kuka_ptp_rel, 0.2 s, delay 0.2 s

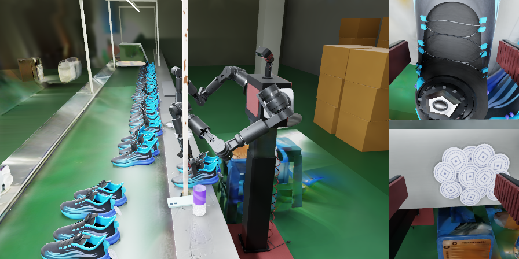R joints -69 60 125 -110 45 142 15, 450 -434 148, 2 0 -100, 1 -100 0, 86. L joints 30 81 -66 -73 -56 125 -72, 412 275 71, -28 7 -96, 18 -98 -12, 86. Camera 560 1711 847, -10 -93 -34, -99 11 0

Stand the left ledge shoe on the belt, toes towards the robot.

L: PTP_REL {A1 0.36, A2 0.01, A3 -0.01, A4 -0.02, A5 0.14, A6 -0.39, A7 -0.22}
L: GRIP(46.6)
